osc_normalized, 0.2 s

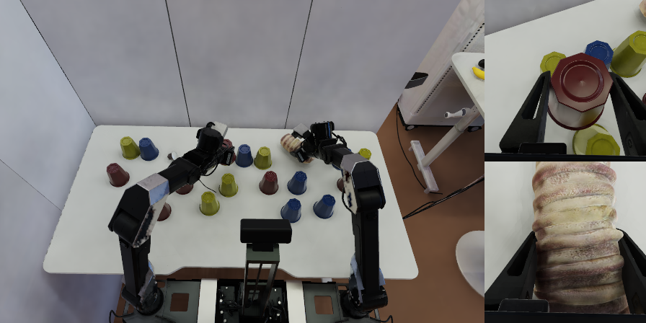R 530 -177 38, 59 36 -72, 64 -76 14, 62. L 435 100 168, 77 -32 -55, -38 -92 0, 52. Camera -149 50 962, 55 -1 -83, 1 -100 2

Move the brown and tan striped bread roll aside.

[-0.011, 0.035, -0.004, -0.002, -0.003, -0.121, 0.18, 0.069, -0.163, -0.001, 0.005, 0.006, -0.028, 0.17]
